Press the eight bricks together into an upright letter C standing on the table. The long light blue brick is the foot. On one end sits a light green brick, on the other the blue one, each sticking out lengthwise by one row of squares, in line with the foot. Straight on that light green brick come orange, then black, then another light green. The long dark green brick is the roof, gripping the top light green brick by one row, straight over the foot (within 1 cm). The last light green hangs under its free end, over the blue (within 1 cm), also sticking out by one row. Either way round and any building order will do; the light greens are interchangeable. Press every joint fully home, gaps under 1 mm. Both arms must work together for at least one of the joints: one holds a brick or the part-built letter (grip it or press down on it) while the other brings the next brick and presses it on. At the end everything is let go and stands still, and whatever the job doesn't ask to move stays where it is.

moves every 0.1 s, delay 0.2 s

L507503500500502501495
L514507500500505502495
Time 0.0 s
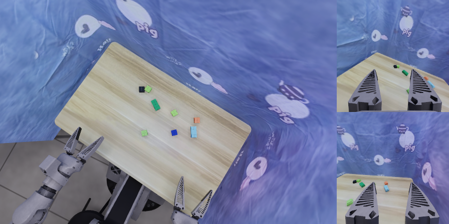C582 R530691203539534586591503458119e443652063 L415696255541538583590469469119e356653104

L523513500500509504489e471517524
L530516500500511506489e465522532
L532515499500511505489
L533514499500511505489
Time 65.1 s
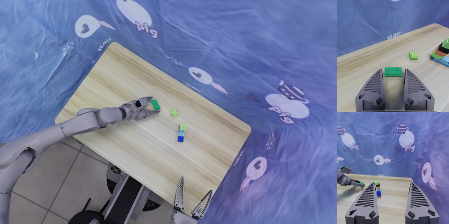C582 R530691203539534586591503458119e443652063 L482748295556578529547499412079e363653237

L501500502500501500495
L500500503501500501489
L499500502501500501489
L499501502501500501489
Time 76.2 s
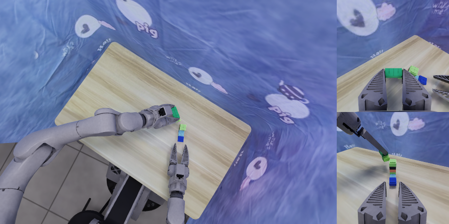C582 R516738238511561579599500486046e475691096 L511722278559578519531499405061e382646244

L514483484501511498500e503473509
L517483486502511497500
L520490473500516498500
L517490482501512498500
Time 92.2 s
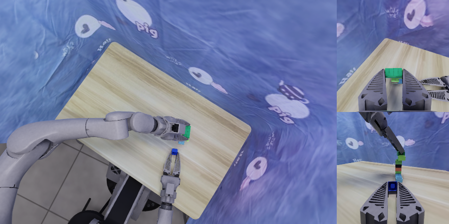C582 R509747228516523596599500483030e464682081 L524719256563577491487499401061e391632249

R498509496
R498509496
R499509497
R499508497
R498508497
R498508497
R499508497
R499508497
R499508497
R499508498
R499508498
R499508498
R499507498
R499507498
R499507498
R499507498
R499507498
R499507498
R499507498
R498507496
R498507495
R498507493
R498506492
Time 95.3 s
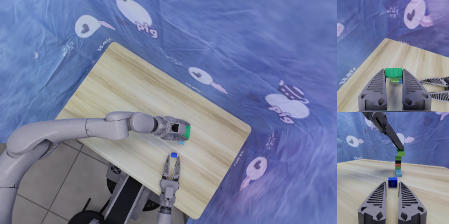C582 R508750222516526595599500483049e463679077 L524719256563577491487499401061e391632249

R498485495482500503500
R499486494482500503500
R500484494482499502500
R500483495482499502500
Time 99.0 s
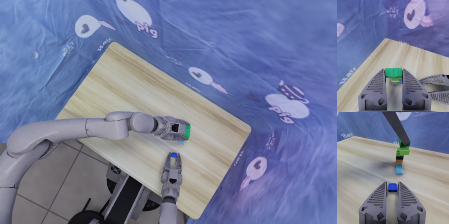C582 R508746226511571569599500484037e470689092 L524719256563577491487499401061e391632249

R500502498500500500494
R500501499500500500494
R500501499500500500494
R500501499500500500494
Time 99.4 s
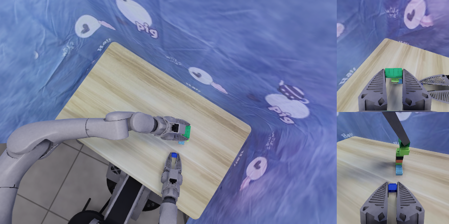C582 R508746226511571569599500484030e470689092 L524719256563577491487499401061e391632249

R500501499500500500495
R500501500499500500507
hold
hold
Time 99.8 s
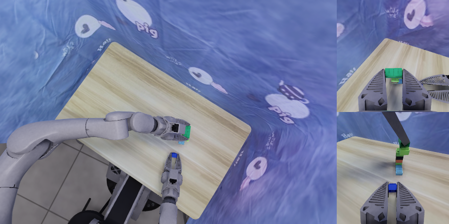C582 R508746226511571569599500484029e470689092 L524719256563577491487499401061e391632249

hold
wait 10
R500497500502500500509
R500493501503500499500
R501492504509500498500
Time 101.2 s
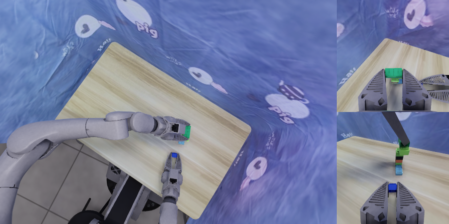C582 R509745226511571570599500484029e470688090 L524719256563577491487499401061e391632249

R504491508516500497500
R504498505517500498500
R501501504517500498500
R501501505517500497500
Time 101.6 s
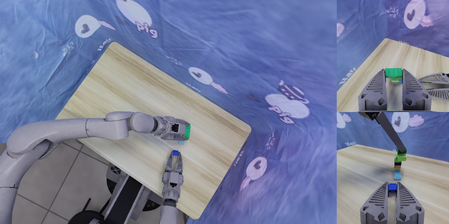C582 R511742229514556582599500484029e467684083 L524719256563577491487499401061e391632249

R503502505517500497500
R505502506517500498500
R504502506517500498500
R503501506511500498500
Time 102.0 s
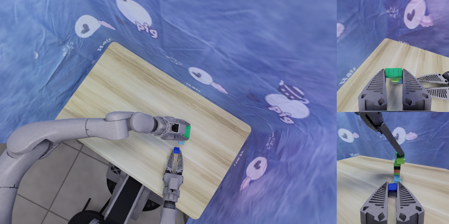C582 R512743231515535593599500484029e465681080 L524719256563577491487499401061e391632249

R501502504504500499500
R499502503
R497503501
R497504499
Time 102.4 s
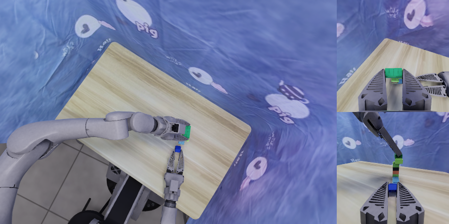C582 R513744232516525595599500483030e466683082 L524719256563577491487499401061e391632249

R496505496
R496507493
R496508491
R496510489
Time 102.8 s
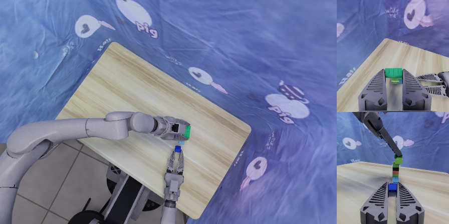C582 R513745231516524596599500483030e466683082 L524719256563577491487499401061e391632249

R496512488
R496513487
R496513487
R497508490499500501514
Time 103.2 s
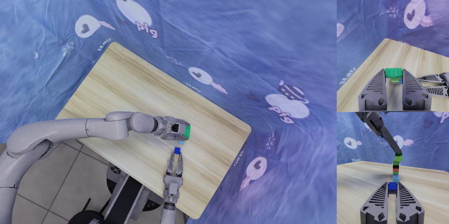C582 R512748227516524596599500483030e465682081 L524719256563577491487499401061e391632249

R498504494
R499500497500500500515
R499497498501500500509
R499493497493500501505
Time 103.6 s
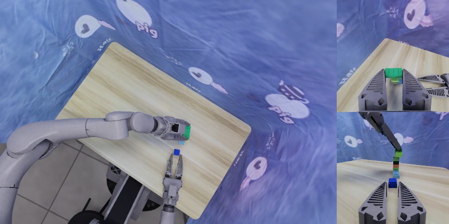C582 R511750224516526595599500483045e465681079 L524719256563577491487499401061e391632249

R499491496486500502500
R498487495483500502500
R498488494482500502500
R499487495483500503500
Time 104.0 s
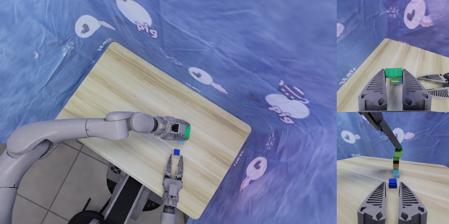C582 R511748223515541590599501483049e464679076 L524719256563577491487499401061e391632249

R500486495483500502500
R501485497483499502500
R500483499484499502500
R501486503492500501500
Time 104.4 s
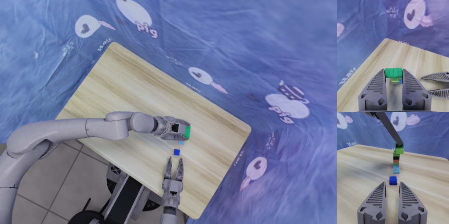C582 R510745219512564575599501483049e466681078 L524719256563577491487499401061e391632249

R502490506
R501496504
R500497503
R500497502
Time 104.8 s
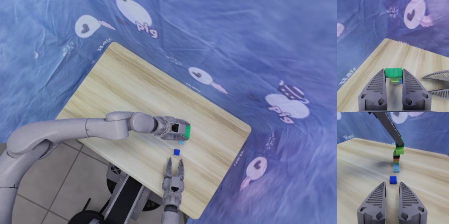C582 R510742219511570570599501483049e470685085 L524719256563577491487499401061e391632249

R501497502
R501498502
hold
hold
hold
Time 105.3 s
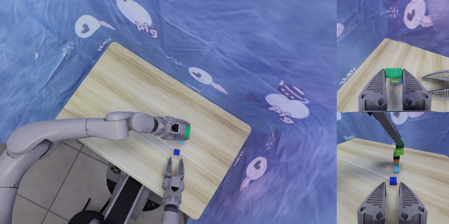C582 R510742220512570571599501483049e470686086 L524719256563577491487499401061e391632249

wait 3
R502505509
R504510516500499500500
R505511517
R502507512
R501507509
R501508508
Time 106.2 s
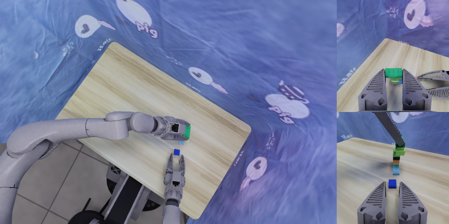C582 R512745226511570571599500484049e472688090 L524719256563577491487499401061e391632249

R500507508
R500506506
R501505505
R501505504
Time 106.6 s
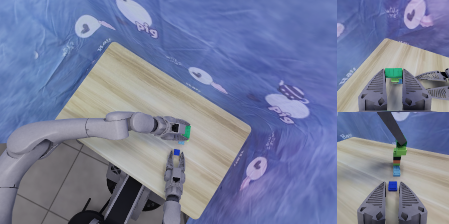C582 R512748228511570571599500484049e472689093 L524719256563577491487499401061e391632249

R501505504
R501504503
R500502501499500500495
R500501500499500500495
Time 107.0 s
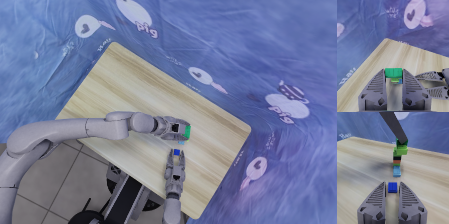C582 R512749230511570571599501484049e473690094 L524719256563577491487499401061e391632249

R500501500500500500489
R500500500500500500489
R500501499500500500489
R500502498500500500489
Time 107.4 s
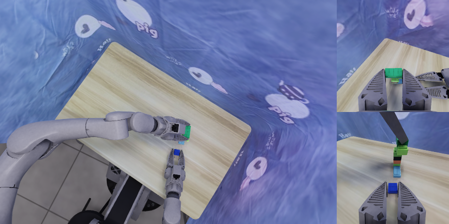C582 R512749231511570571599500484034e473690095 L524719256563577491487499401061e391632249

R500501499500500500489
R500501499500500500489
R501501499500500500495
R501501499500500500495
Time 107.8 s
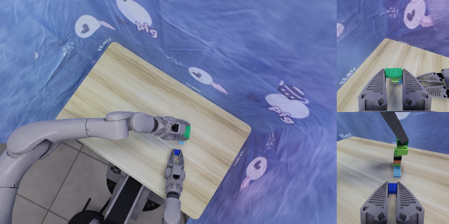C582 R512749230511570571599500484030e473690095 L524719256563577491487499401061e391632249

R500502499500500500495
R500504498500500500505
R500504498
R500504498
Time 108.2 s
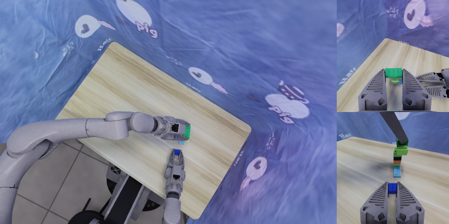C582 R512749231511569571599500484030e473690094 L524719256563577491487499401061e391632249

R500504498
R500504498
R500504498
R500504497
R500503497
R500503498
R500504498
R500504497
R500503497
R500503498
R500504498
R500500497
R500495497
R500485499
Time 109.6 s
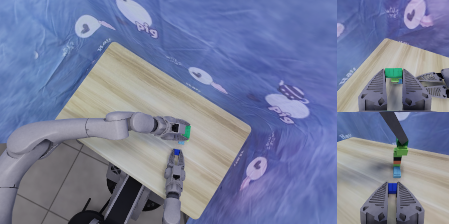C582 R512749230511569571599500484030e473690094 L524719256563577491487499401061e391632249

R501474502
R511466512
R519463519502501500500
R513477516
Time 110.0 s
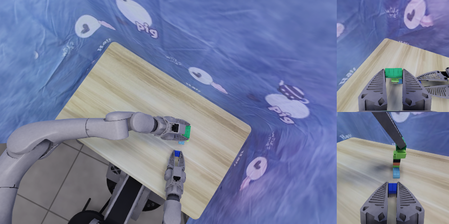C582 R514742230511571570599500484030e474691097 L524719256563577491487499401061e391632249

R502493509
R498502504
R497502503
R497503502
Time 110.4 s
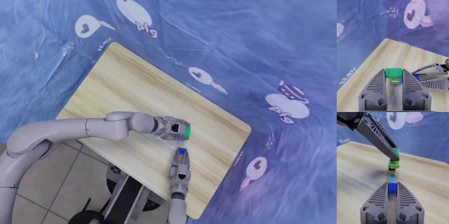C582 R518738234513569571599500483030e477693102 L524719256563577491487499401061e391632249

R497504502
R497504501
R497502501
R497500501
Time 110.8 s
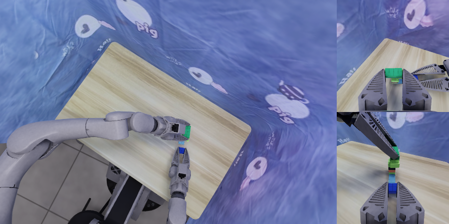C582 R518739234512569571599500483030e477693102 L524719256563577491487499401061e391632249

R497499502
R497499502
R497499502
R497498502
R498499501
R499499501
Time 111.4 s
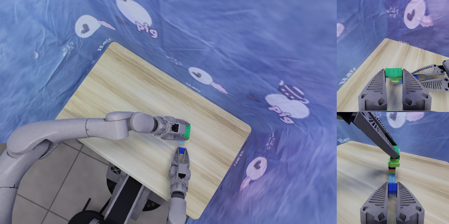C582 R518740234512569571599500483030e477693101 L524719256563577491487499401061e391632249

hold
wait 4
R501501507
R502502513
R503501515
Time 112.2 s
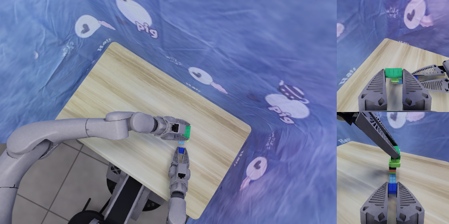C582 R517740235512569571599500483030e477693103 L524719256563577491487499401061e391632249

R504501514
R503502511
R502504509
R502505506
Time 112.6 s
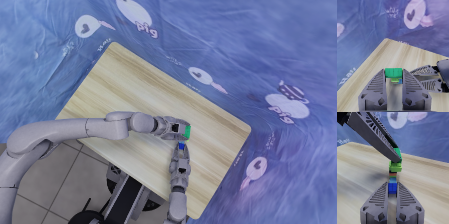C582 R518740240511569571599501484030e478694107 L524719256563577491487499401061e391632249

R502504503
R502503501
R502503501
R501503500
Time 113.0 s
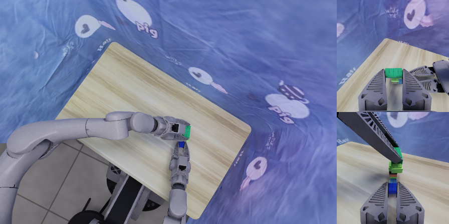C582 R518742242511569571599501484030e478694108 L524719256563577491487499401061e391632249

R501503500
R501503500
R501504499
R501504498
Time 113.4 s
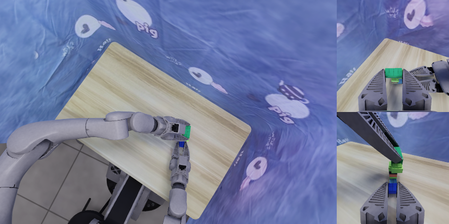C582 R518743242511569572599501484030e478694108 L524719256563577491487499401061e391632249

R501505497
R501505497
R502505497
R501506495
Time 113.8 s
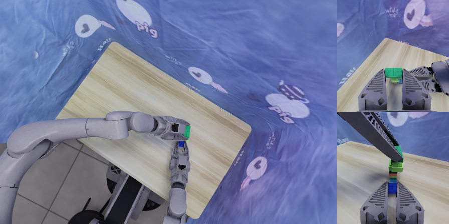C582 R518743242511568572599501484030e478694108 L524719256563577491487499401061e391632249

R501507493
R501508493
R502508493
R502508493
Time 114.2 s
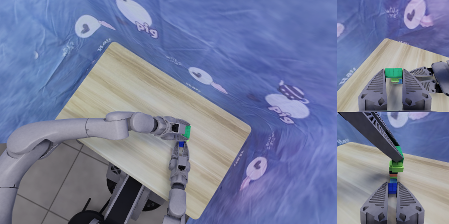C582 R518743242511568573599501484030e477694107 L524719256563577491487499401061e391632249

R502508493
R502507495
R502506497
R502506497
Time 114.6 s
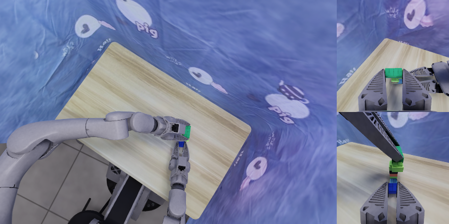C582 R518743242512567573599501484030e477694106 L524719256563577491487499401061e391632249

R502506497
R502506496
R501506496
R501506496
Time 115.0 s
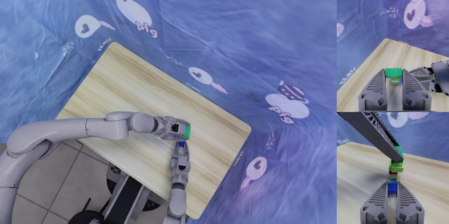C582 R518743242512568573599501484030e478694107 L524719256563577491487499401061e391632249

R501506496
R501506496
R501506496
R501506496
R501506496
R501506496
R501506496
R501506496
R501506496
R501502497
R502497498
R502496498
R502495500
R502497500
R501500500
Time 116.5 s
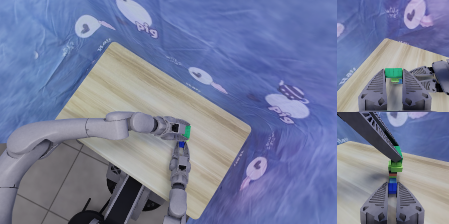C582 R518742241512569571599501483030e478694108 L524719256563577491487499401061e391632249

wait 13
R500501500
R501501500
R501502500
R501503500
R501503500
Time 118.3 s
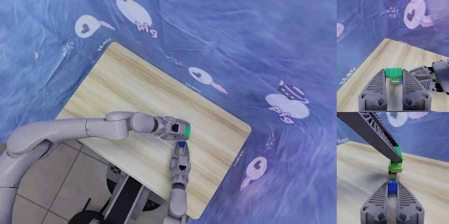C582 R518743242512569571599501483030e478694108 L524719256563577491487499401061e391632249

R501503499
R501503499
R501504498
R501505497
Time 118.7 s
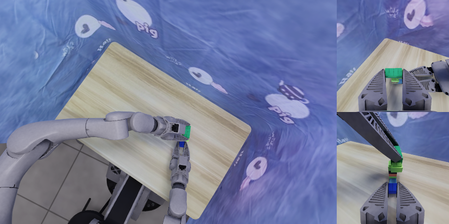C582 R518743242512569572599501483030e478694108 L524719256563577491487499401061e391632249

R501506496
R500507495
R500508494
R500508495
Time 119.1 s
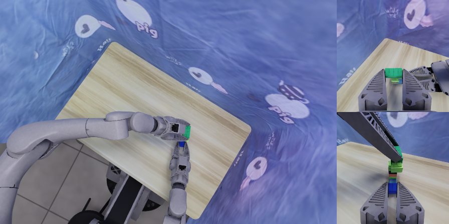C582 R518743242512568572599501484030e478694107 L524719256563577491487499401061e391632249

R500508495
R501507496
R501506497
R501506496
R500506496
R500506496
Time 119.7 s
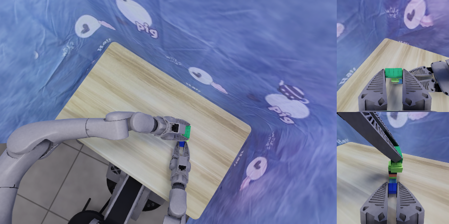C582 R519743242512568573599500484030e478694107 L524719256563577491487499401061e391632249

R500506496
R500506496
R500506496
R500506496
R500506496
R500506496
R500506496
R500506496
R500506496
R500506496
R500506495
R500506494
R500506494
R500506494
R500506493
R500506493
R500507494
R500507495
R500508495
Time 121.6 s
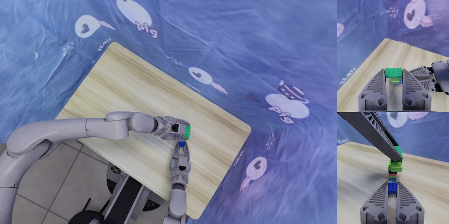C582 R519743242512568573599500483030e477694106 L524719256563577491487499401061e391632249

R500508495
R500508495
R500508495
R500507496
R500505497
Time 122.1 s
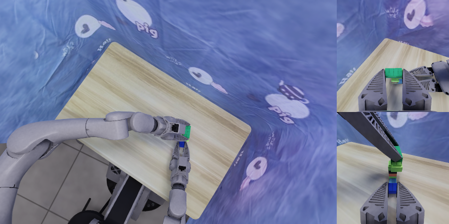C582 R519743242512568573599500484030e477694106 L524719256563577491487499401061e391632249

R500505497
R500506497
R500506497
R500506497
R499506496
